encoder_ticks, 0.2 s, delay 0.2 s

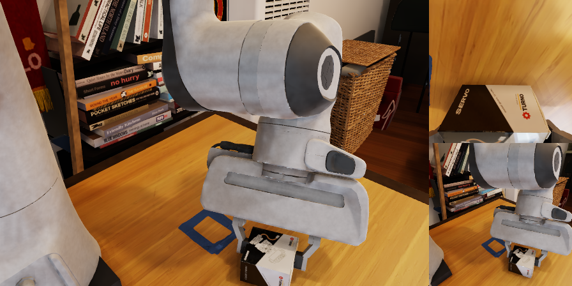R joints -16 18 -17 -158 -45 149 31, 212 -194 29, -48 -22 -85, 42 -91 0, 57. Camera -33 -352 374, 58 61 -54, 71 -71 -3
1870,2255,1853,253,1535,3743,2404,57

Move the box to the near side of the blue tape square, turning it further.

1863,2185,1860,217,1591,3699,2399,54
